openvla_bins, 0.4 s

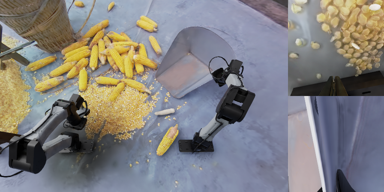R 467 -129 1036, -3 -18 98, 52 84 17, 3. L -375 187 920, -4 57 82, 96 25 -13, 3. Camera 972, 1 -46 -89

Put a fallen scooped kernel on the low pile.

128 128 128 128 128 128 0 129 113 106 128 128 128 0
